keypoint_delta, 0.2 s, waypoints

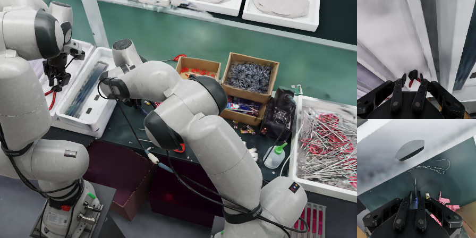R -179 1129 771, 4 100 -3, 69 0 72, 23. L -516 1043 803, -27 89 -37, 81 0 -59, 47. Camera 1151, 0 85 52, 100 0 0

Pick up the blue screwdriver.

R495510507504500502497500497 L500500500496500503503500498
